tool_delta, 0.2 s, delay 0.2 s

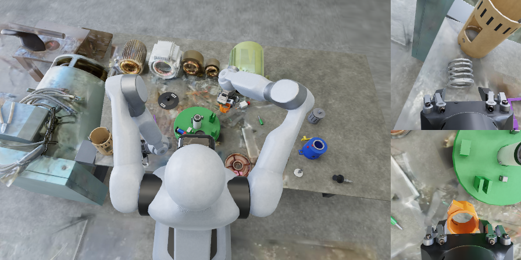R 184 1131 750, 6 98 18, -92 -1 38, 58. L -316 1229 514, -55 80 24, -16 -38 91, 64. Camera 1291, 1 89 46, 100 -1 0

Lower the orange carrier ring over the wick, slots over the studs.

R602617416493493460459 L500500500500500500501
